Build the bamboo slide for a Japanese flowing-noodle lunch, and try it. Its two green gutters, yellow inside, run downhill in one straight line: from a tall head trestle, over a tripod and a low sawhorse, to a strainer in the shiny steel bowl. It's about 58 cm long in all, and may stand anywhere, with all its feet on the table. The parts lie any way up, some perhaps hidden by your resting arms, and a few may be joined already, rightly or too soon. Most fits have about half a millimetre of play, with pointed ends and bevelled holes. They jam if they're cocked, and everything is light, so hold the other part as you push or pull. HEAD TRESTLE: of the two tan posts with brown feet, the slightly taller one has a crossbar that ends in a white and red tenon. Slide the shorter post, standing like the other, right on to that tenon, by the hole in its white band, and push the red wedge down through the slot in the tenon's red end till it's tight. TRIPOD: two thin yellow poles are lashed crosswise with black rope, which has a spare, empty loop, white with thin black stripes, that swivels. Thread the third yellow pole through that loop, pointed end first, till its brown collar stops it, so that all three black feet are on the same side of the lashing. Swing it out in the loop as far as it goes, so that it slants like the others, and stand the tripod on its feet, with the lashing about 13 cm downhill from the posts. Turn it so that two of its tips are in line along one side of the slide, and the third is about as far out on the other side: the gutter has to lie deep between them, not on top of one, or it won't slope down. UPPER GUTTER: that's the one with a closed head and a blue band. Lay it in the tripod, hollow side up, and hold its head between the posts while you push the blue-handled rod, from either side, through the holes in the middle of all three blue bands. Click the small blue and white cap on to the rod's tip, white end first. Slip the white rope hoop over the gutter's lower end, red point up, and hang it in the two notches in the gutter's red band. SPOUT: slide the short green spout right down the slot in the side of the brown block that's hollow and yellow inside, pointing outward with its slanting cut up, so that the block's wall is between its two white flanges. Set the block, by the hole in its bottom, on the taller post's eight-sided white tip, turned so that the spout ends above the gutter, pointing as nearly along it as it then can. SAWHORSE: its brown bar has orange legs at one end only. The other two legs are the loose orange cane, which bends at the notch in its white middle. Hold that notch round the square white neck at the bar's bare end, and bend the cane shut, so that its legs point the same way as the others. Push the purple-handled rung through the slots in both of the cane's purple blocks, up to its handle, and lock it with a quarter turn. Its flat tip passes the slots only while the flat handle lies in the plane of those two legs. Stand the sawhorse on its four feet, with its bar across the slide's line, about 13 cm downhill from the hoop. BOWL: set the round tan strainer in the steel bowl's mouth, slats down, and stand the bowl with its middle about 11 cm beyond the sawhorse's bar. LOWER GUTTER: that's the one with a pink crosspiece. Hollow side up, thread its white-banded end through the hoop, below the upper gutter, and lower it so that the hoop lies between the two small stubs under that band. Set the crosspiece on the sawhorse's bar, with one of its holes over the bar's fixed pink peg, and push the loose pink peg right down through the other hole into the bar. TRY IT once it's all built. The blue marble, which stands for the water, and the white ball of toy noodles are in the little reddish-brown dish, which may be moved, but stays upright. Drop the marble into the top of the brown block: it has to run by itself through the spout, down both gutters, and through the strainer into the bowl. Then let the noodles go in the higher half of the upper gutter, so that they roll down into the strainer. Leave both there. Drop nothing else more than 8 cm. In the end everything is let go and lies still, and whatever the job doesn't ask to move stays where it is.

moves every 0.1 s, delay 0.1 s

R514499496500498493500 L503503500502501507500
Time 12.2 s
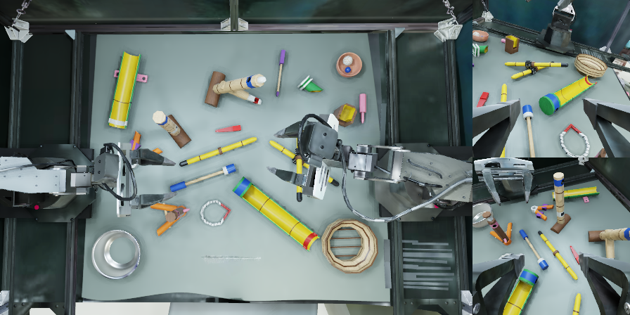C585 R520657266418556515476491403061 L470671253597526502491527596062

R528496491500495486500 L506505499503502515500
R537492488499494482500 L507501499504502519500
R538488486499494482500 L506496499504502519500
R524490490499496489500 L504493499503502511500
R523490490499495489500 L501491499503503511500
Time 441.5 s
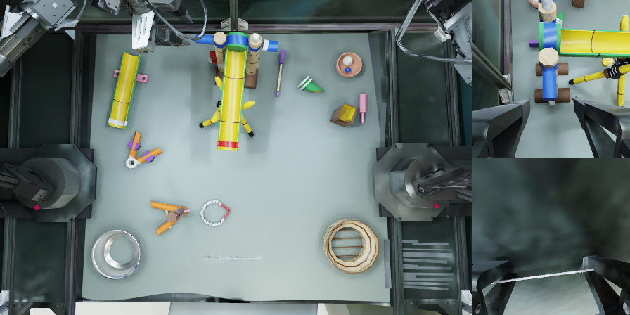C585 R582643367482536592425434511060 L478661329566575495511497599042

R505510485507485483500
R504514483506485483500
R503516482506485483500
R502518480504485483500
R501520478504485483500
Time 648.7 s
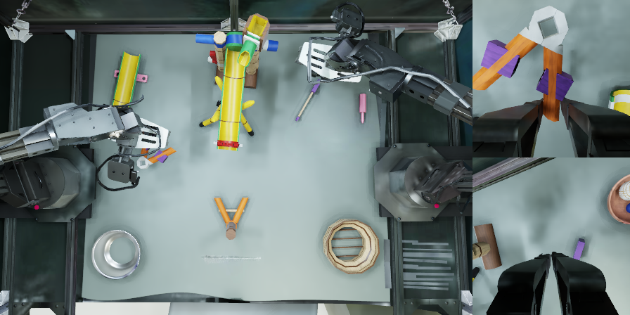C585 R548694320483595526405477522000 L450697279500600500598500481015

R486485497511489505500 L537476491500502499490
R485484497511489505500 L536475488
R485484497511489505500 L536475486501502499490
R485484496511489505500 L536475485
R485484495510489505500 L535476482500503500490
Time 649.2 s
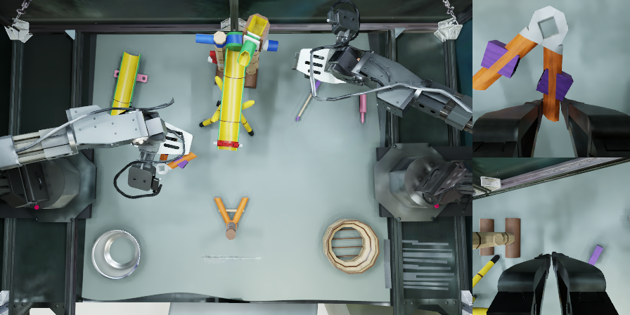C585 R543687320471588537405467503000 L465687274500600501598500479015

R485484494510488505500 L535476481
R485484493510488505500 L534477479
R485484492511488505500 L533479475500502499490
R485483491511489505500 L532480473
R484484490510489505500 L532480472
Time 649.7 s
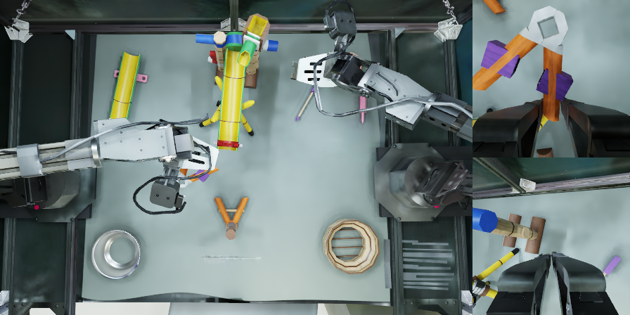C585 R537680318458579544409461483000 L478679266499600501597501476015

R485484490510488505500 L531482470500502498490
R485484489510488505500 L530483468500502498490
R485484488510488505500 L529485466500503498490
R485486487510488504500 L527486464500502498490
R485486485510488505500 L526486463500502498490
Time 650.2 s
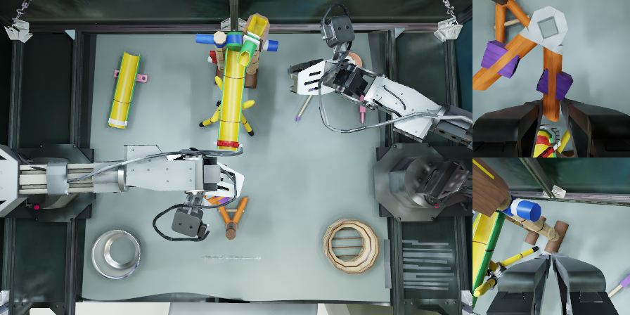C585 R531673314445569547417459463000 L490674253499600502597501474015

R485486485510488505500 L524488462
R485486484510488505500 L522489461499502498490
R485487483510488504500 L520488460499503498490
R485488482510488504500 L519489460499502498490
R484488477511485505500 L513490472
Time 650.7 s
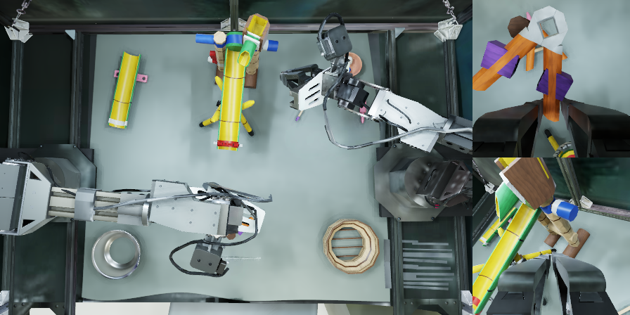C585 R525666307431556546429460442000 L499671236499600502596501471015

R482486474512483506500 L507492486
R481487470513482506500 L503492495
R480490467512482506500 L503493499
R481493464512481506500 L503493499
R481495462512481506500 L503493499
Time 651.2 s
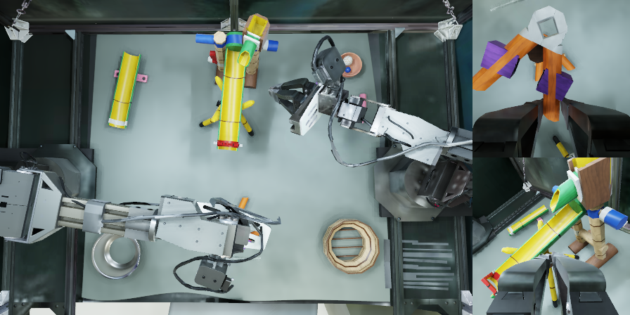C585 R518661296418543537448467422000 L500671233499600502595501470015

R482497460511480505500 L502493499
R484499458511480505500 L502493499
R486503456510480504500 L502493499
R487506454509480504500 L502493499
R491507468506486502500 L502493499
